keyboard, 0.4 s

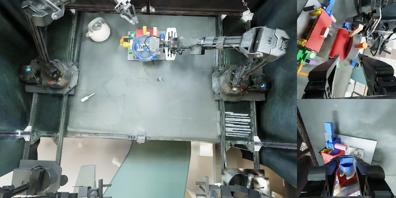R 91 926 469, -27 87 42, -2 43 -90, 27. L -65 840 544, 66 52 -55, 36 -86 -37, 40. Camera 1016, 0 98 18, 100 0 0

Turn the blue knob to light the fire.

R> f1 s1 i15 x27 L> x1
